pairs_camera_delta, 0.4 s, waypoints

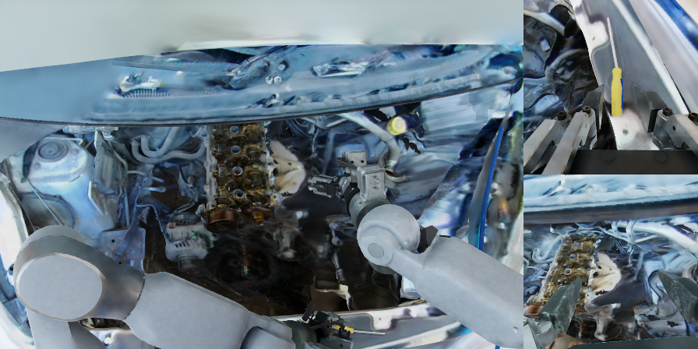R 156 -22 982, -17 -40 90, 98 -18 10, 88. L 174 339 971, 58 17 80, -24 97 -3, 35. Camera 1960, -1 -50 -87

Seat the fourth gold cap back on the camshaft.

L: position x=+0 y=-3 z=-5 rotation rx=+0.0 ry=+0.0 rz=+0.1 grip=+2
